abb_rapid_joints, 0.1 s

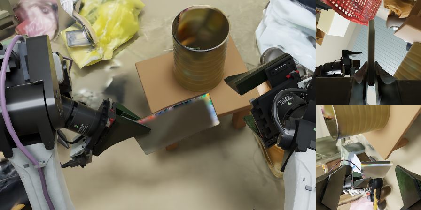R joints -28 50 32 -27 -31 46, 256 -165 346, 79 16 -60, -50 -40 -76, 87. L joints 6 122 63 -67 53 -77, 258 22 251, -27 -83 -48, 90 -4 -43, 10. Camera -92 26 996, 47 -5 -88, -10 -99 0
T_ROB_R: MoveAbsJ [-28.0,49.6,32.1,-26.6,-30.6,46.4], vmax, fine, tool0;
T_ROB_R: g_MoveTo 86.9;
T_ROB_L: MoveAbsJ [6.4,122.4,63.0,-66.9,52.9,-77.0], vmax, fine, tool0;
T_ROB_L: g_MoveTo 9.6;

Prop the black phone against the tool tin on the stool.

T_ROB_R: MoveAbsJ [-35.2,50.4,33.1,-29.5,-32.1,44.8], vmax, fine, tool0;
T_ROB_R: g_MoveTo 87.0;
T_ROB_L: MoveAbsJ [-0.1,119.8,69.9,-62.0,49.2,-91.0], vmax, fine, tool0;
T_ROB_L: g_MoveTo 0.0;
